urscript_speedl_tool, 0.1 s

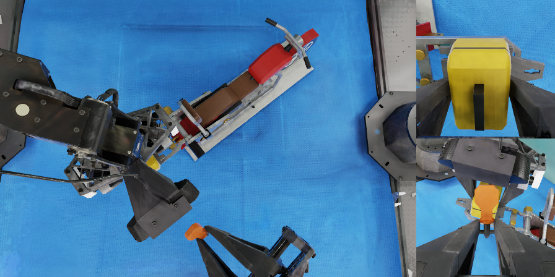R 14 383 -49, -73 21 65, 63 -16 76, 11. L -98 487 65, 0 100 0, -79 0 -62, 45. Camera 675, 4 98 19, 100 -4 0

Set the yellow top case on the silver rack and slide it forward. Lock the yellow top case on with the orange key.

speedl(in_tool([0.013, 0.004, -0.003, 0.00, 0.00, 0.00]), a=5) # right
rq_move(255) # right
speedl(in_tool([-0.003, -0.027, 0.012, 0.00, 0.00, 0.00]), a=5) # left
rq_move(255) # left
